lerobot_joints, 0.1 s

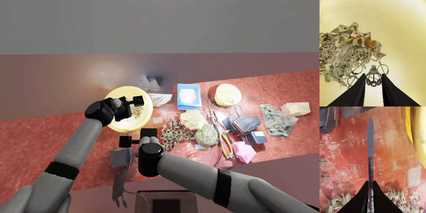R joints -59 1 -78 -75 16 58 -28, 470 102 68, 25 12 -96, 97 -1 25, 6. L joints -46 21 -36 -57 -19 25 -67, 602 202 69, 14 -22 -97, -95 -29 -7, 21. Camera 352 49 632, 46 0 -89, 0 -100 0
{"right_j1.pos": -58.7, "right_j2.pos": 0.8, "right_j3.pos": -78.0, "right_j4.pos": -75.3, "right_j5.pos": 16.3, "right_j6.pos": 58.4, "right_j7.pos": -28.3, "right_grip.pos": 7, "left_j1.pos": -46.1, "left_j2.pos": 21.0, "left_j3.pos": -35.9, "left_j4.pos": -56.7, "left_j5.pos": -19.4, "left_j6.pos": 25.1, "left_j7.pos": -66.7, "left_grip.pos": 24}

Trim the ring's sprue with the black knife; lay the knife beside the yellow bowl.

{"right_j1.pos": -56.8, "right_j2.pos": -4.7, "right_j3.pos": -80.4, "right_j4.pos": -68.9, "right_j5.pos": 13.3, "right_j6.pos": 60.6, "right_j7.pos": -28.4, "right_grip.pos": 2, "left_j1.pos": -45.7, "left_j2.pos": 16.4, "left_j3.pos": -31.1, "left_j4.pos": -49.6, "left_j5.pos": -24.8, "left_j6.pos": 20.4, "left_j7.pos": -65.8, "left_grip.pos": 17}
